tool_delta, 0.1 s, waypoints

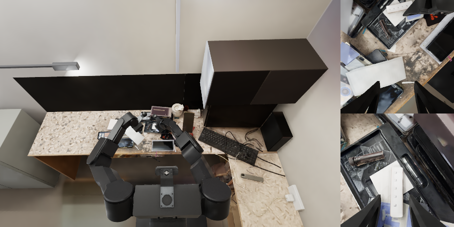R -121 1268 747, -44 83 35, 63 1 78, 38. L -249 1146 667, 18 97 15, 65 0 -76, 47. Camera 1310, -2 82 57, 100 2 0

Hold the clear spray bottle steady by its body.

R503495501501500500502 L501500499500501500502
